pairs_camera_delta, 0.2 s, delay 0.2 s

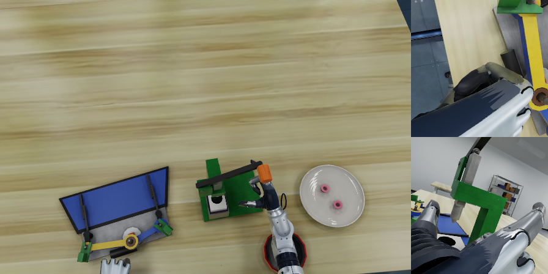R 101 124 888, -96 -23 -18, 22 -97 8, 92, tips 24 40 136, 26 154 125, -1 78 86, -15 79 84, -29 84 78. L -228 367 906, -15 35 92, 9 -92 37, 36, tips -6 75 134, -10 124 133, 4 82 83, 18 84 81, 32 88 73. Camera 1030, -2 -43 -90

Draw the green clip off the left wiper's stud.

R: position x=+0 y=+0 z=+0 | L: position x=-37 y=-10 z=-10 rotation rx=-1.1 ry=+1.2 rz=+1.4 grip=+5 thumb thumb_x=+0 thumb_y=+1 thumb_z=+0 index index_x=+0 index_y=-1 index_z=+0
